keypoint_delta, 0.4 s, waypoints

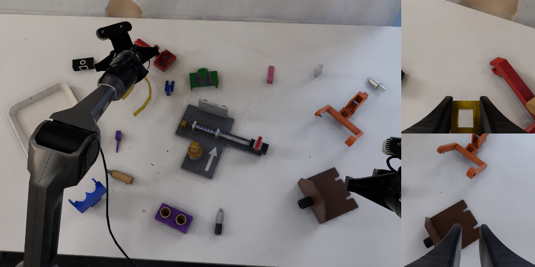R 315 627 208, 11 80 59, 99 -1 -17, 16. L -218 805 620, -24 69 68, 94 0 33, 24. Camera 873, -2 90 43, 100 2 0

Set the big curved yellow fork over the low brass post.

R494503504479500500487509495 L505495484486517476532519490
